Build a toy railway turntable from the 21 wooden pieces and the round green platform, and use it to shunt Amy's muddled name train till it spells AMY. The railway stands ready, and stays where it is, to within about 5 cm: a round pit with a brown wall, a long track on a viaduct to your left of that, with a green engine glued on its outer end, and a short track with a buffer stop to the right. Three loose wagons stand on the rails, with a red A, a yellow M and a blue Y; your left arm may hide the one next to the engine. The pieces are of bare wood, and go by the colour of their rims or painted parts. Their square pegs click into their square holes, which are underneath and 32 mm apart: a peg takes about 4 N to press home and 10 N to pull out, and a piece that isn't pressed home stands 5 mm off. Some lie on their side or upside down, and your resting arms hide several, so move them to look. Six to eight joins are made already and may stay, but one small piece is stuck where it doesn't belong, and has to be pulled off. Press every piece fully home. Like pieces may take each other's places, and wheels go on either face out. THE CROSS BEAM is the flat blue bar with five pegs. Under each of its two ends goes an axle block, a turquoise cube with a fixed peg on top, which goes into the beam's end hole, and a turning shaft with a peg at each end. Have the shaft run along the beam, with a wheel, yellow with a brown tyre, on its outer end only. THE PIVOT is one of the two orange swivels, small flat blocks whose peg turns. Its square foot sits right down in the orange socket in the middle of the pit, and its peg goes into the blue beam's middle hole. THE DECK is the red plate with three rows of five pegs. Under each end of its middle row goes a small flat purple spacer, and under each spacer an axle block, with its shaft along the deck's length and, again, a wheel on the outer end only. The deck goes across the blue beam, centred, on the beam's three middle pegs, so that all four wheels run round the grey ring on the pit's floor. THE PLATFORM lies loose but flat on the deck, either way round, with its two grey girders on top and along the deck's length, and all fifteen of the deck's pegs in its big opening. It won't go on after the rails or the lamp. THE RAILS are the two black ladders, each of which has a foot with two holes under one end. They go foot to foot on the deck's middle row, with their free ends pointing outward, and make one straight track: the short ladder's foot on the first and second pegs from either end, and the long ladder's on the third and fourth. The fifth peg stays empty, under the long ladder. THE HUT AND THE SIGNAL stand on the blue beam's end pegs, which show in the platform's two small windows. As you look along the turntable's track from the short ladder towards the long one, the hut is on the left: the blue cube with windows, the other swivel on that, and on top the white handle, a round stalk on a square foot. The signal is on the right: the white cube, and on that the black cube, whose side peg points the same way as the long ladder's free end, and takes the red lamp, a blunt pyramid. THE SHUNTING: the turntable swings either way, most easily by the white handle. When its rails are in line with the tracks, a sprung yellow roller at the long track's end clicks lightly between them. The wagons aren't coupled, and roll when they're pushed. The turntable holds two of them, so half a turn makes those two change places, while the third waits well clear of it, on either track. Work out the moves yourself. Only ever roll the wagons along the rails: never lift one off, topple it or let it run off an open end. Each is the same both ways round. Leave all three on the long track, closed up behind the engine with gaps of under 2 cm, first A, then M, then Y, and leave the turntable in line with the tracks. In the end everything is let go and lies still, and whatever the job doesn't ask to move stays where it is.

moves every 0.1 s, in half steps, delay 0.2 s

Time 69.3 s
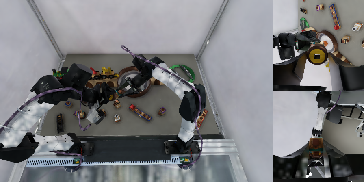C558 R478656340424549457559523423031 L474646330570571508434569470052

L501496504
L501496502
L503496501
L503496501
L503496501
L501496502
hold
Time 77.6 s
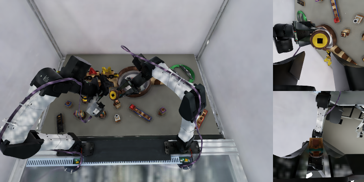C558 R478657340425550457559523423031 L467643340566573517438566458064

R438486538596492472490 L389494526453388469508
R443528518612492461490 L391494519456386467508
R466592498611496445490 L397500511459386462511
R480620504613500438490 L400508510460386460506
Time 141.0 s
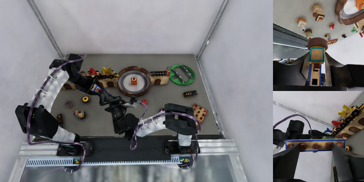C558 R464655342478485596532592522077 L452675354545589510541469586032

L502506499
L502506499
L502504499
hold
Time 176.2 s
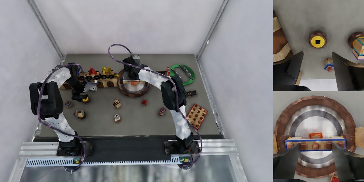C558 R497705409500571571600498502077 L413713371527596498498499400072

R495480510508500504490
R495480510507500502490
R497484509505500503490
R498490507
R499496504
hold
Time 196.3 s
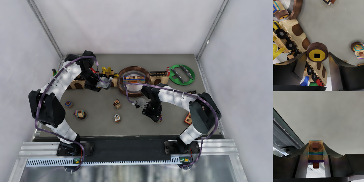C558 R528713330485597484543521587031 L448682370536593505459521411052

R411448456427610514490 L619376411527556471490
R408440466424608513490 L614382402526558469490
R408434474419604510490 L605390386523558468490
R409426482415602510490 L600394377523560468490
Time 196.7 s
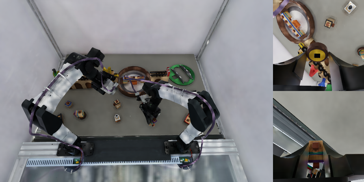C558 R518708325467590471577544547031 L467665358547588505440536429052

R408418495408598508490 L582410378520554469490
R411412504406594508490 L568420387516550472490
R414406518402590507490 L540446427510532478490
R418400525397586507490 L522464464508518485490
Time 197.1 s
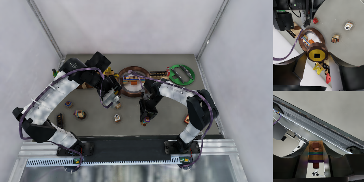C558 R508699324448576461585552490031 L480653339557582499428549451052

R423392534393580506490 L514478490505510488490
R427386542389574507490 L511482496503508491490
R436382549387568506490 L511482496503508491490
R445380553384562505490 L511482496503506491490
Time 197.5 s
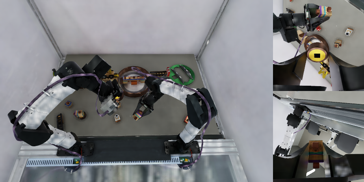C558 R498687328432559456570536439031 L481651335559581497427552455052

R456394547399548506490 L512482498503506491490
R466408540416536507490 L511482501503504491490
R478436524447520510490 L514490504505502490490
R488456514474508510490 L517498507506500492490
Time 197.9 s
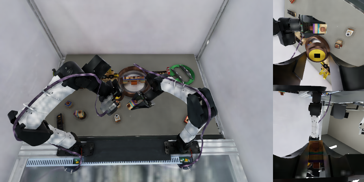C558 R492675334420540456549502413031 L482650334561579496427553457052

R494468506487502512490 L519508509505498494490
R497472503493500513490 L521518506
R496476501493500511490 L523526506
R497478499493500511490 L521528508
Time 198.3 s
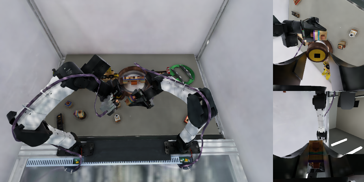C558 R491672336418536456545495411031 L484649334563578496428557460052

R497478499493500511490 L517530507
R497478499493500511490 L514530506499496503490
R497480499495500510490 L508524506
R497486499496500508490 L506514506501494502490
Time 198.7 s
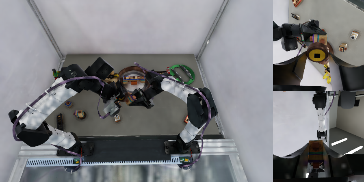C558 R490671336417535456545494411031 L486653334563578495427556461052

R499490498 L502514508501494502490
R499496498 L502514508499494503490
L500514506499492503490
L500512506499492503490
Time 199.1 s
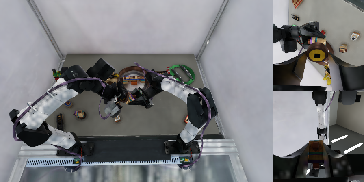C558 R490669336416531455545494411031 L487653334563577495427557461052

R501502497 L500512506499494503490
R501504497 L498506507
R501504497 L498502507
R501506497 L497502505
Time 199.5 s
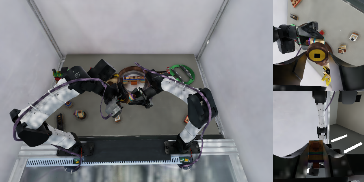C558 R490669336416530455545494411031 L487655334563578495428556459052

R501506497
R501506497
R501506497
R502506499
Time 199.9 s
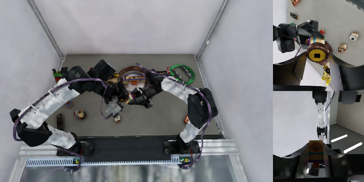C558 R490669336416530455545494411031 L487655335563578496428556459052

R500502500 L499500498
R500498500 L501500496
L501500496
L501500496
L503504497
L506508498499500503490
L506512500497500503490
L509512501497502503490
L510518505495502504490
R499498503 L512522505494502506490
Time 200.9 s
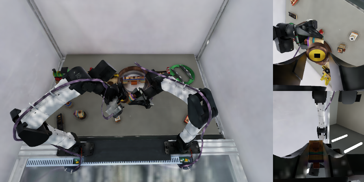C558 R490669336416530455545493411031 L487656335562579496428555458052

R499498503 L512522505495502506490
R499498503 L511520503495502504490
R499498504 L509514501
R499498504 L507512502
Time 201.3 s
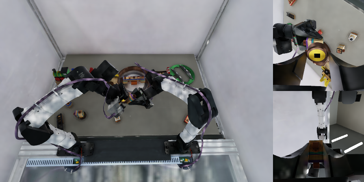C558 R490669336416530455545493411031 L488658335560580495427553457052

L507514502
L509516501497502503490
L509518501
R498496501 L509516501
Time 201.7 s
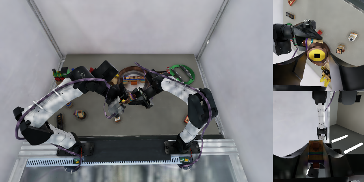C558 R490669336416532455545493411031 L488659335560580494426552457052

R498496501 L509510501
R498496501 L506504500498502501490
R498496501 L506502500
R499496503 L506504500
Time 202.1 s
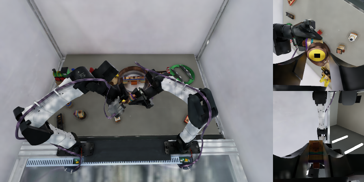C558 R490669337416532456545493411031 L488659335560580495427553457052

R498496501 L506504500
R499496503 L506504500
L506504500
L506504500
L506504500
L506504500
L506504498
L506504498
R497498497 L503504497
R497498497 L501504497
R499502496 L496500493
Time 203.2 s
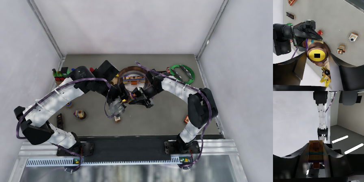C558 R490669337416532456544495411031 L489659336560580494426552457052

R501502496 L496498493
R501502496 L496498493
R497478490498496513490 L500518500501502502490
R493452485497494524490 L506536505501502504490
R494428481496490535490 L508550506499502509490
R497406476495488544490 L506562506493502513490
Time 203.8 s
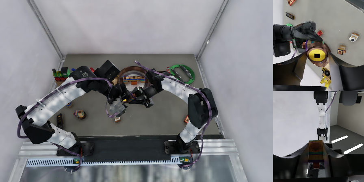C558 R490668337416531456545496411031 L490660336560580494426553457052

R499406477497488543490 L508560506492502515490
R499408477496488541490 L508556504493502513490
R502428479496490533490 L507544502494502508490
R503444482495492525490 L506534500495502506490
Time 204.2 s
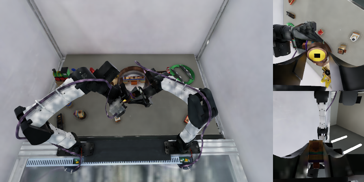C558 R489668338415531457545496411031 L489660337560580496427553458052

R503456484496494520490 L506526500497502505490
R502466487495496516490 L506522500497502503490
R502468487495496516490 L509526501
R505474488495496512490 L509522501497502503490
R505482490495496510490 L506518500
R505486490496498508490 L506514500499502503490
R506492492495498504490 L506512500
R506498494496498501490 L506508500500502500490
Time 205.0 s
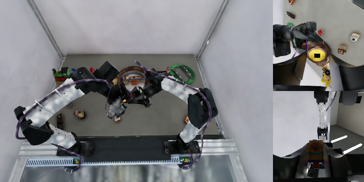C558 R489668337415531456545496411031 L489660336561579496427554458052

R506504494496500499490 L506506500
R505506496 L505504503
R505506496 L505504503
R505506496 L505504503
